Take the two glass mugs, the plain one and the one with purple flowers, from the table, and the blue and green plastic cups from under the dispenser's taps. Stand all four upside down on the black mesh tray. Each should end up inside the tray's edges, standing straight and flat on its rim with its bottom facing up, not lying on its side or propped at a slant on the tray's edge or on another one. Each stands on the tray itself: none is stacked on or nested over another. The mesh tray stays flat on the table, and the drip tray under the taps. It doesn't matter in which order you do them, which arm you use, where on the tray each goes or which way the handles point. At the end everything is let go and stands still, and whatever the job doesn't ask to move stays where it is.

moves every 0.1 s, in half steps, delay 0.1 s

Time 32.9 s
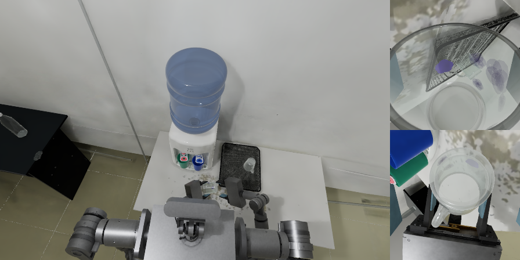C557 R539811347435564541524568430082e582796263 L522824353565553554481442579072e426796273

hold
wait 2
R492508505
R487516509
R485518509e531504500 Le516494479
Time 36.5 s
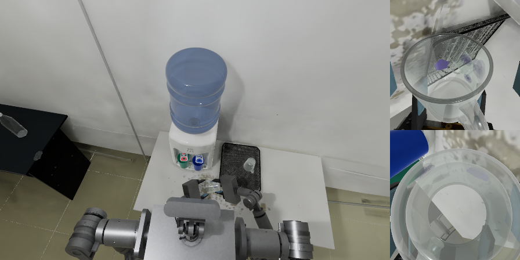C557 R535820355435565540524567430066e596796268 L518820353565552555480442579082e427795270

R521486508 L487478494
R521484508 L489478495
R513490506 L494488498
R505498503
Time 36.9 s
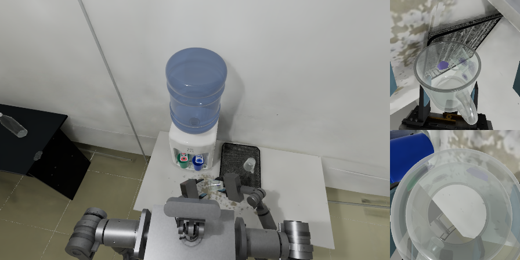C557 R539817356435565540524567430066e599796271 L516815352565552555480442579082e425796269

R500500500
hold
R498502506502496497500e500500507
R499506521511486483500e506494532
R499510542523472467500e514488564
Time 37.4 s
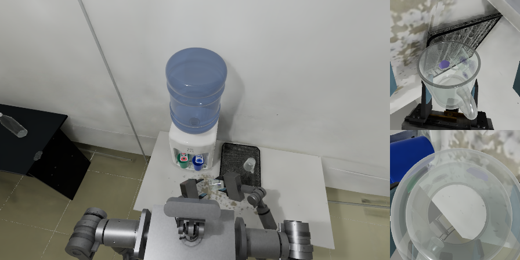C557 R539818358436566540528568432066e600795274 L516815352566552555480442579082e425796269

R507512564530462453500e518478590
R524510584536456440500e523466609
R544500602539452432500e525452618
R566490613537454427500e523440617
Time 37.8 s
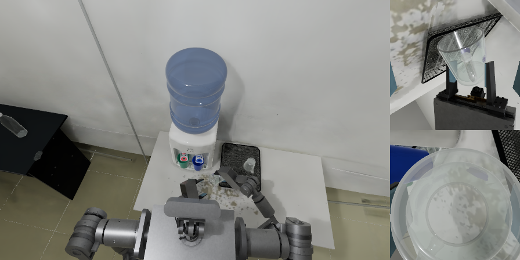C557 R542820372452578539570561463066e604789292 L516815352566552555480442579082e425796269

R581474618534458424500e521432608
R591460615530464427500e520428596
R589450602525474438500e518434576
R575452579517482451500e513446554
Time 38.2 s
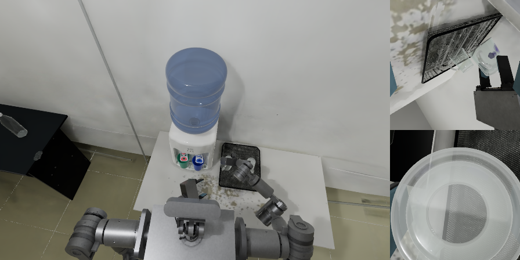C557 R560815396484585550598519499066e608776313 L516815352566552555480442579082e425796269

R548468547509490470500e507466533
R516486520505496489500e504486512
R502498504
hold
